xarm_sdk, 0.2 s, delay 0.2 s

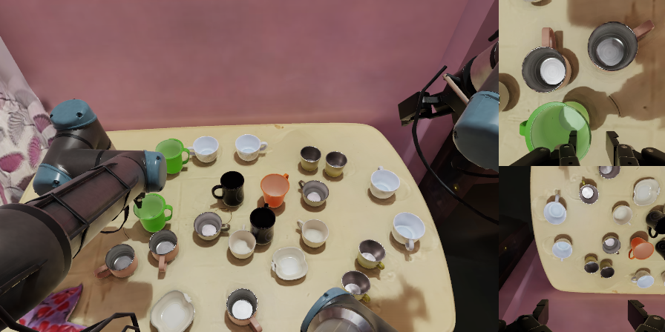R 375 -313 438, 48 0 -88, 1 100 0, 88. L 468 298 103, 0 -12 -99, 0 99 -12, 36. Camera -72 38 880, 63 -5 -77, -8 -100 0
right.set_servo_cartesian([374.5, -313.4, 437.7, 179.8, 28.9, 179.5])
right.set_gripper_position(850)
left.set_servo_cartesian([468.4, 297.5, 103.1, -173.4, -0.1, 179.9])
left.set_gripper_position(345)

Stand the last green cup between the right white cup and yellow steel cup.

left.set_servo_cartesian([467.7, 295.9, 88.4, -173.4, -0.2, 179.9])
left.set_gripper_position(346)
